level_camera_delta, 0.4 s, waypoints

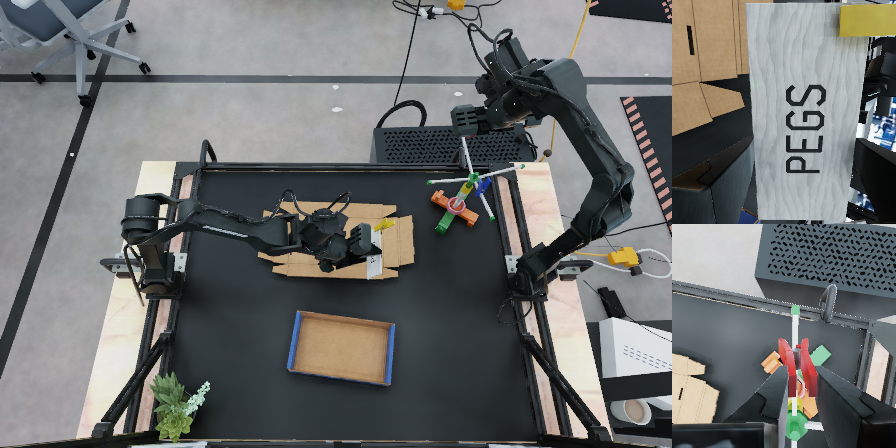R 322 726 574, -12 93 35, 98 6 20, 14. L 79 888 330, 86 50 -1, 50 -86 -1, 54. Camera 1025, 0 91 42, 100 0 0

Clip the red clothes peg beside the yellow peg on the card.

R500471498511500506498 L500500500500500500458
